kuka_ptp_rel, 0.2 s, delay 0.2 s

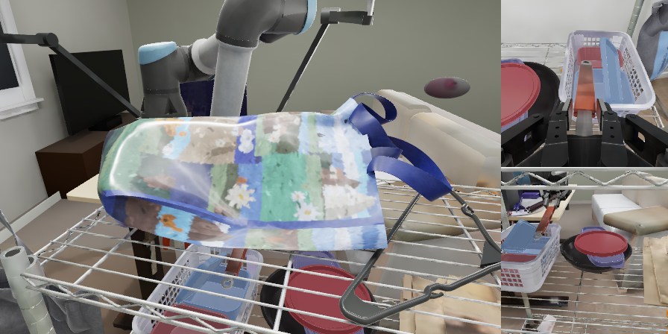R joints -126 -21 127 -232 -134 44, 361 -308 162, -7 -80 -59, -100 8 1, 29. Camera 486 -923 559, -19 90 -39, 98 20 0

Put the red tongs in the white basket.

PTP_REL {A1 -2.30, A2 -1.72, A3 0.85, A4 2.07, A5 3.83, A6 -0.91}
GRIP(41.9)
